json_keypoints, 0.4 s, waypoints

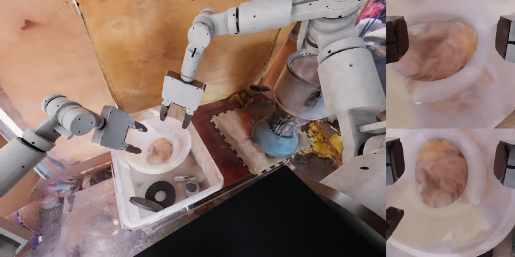R 613 -227 355, 27 13 -95, -66 -70 -29, 101. L 654 -47 265, 25 -39 -89, 64 -62 45, 102. Base. Head -29 48. Camera 54 -29 956, 58 -32 -75, -48 -88 0
{"right": {"points": [579.6, -242.8, 469.1, 652.2, -184.7, 372.1, 572.9, -269.2, 337.5]}, "left": {"points": [623.2, -0.2, 371.0, 693.0, -84.2, 292.4, 614.6, -9.4, 237.1]}, "base": [0.0, 0.0, 0.000], "head": [-0.504, 0.839]}

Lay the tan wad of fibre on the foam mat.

{"right": {"points": [546.4, -199.4, 416.2, 611.8, -137.6, 316.4, 527.6, -218.4, 284.5]}, "left": {"points": [623.3, 0.1, 370.9, 692.9, -84.1, 292.4, 614.8, -9.3, 237.0]}, "base": [0.0, 0.0, 0.004], "head": [-0.503, 0.840]}
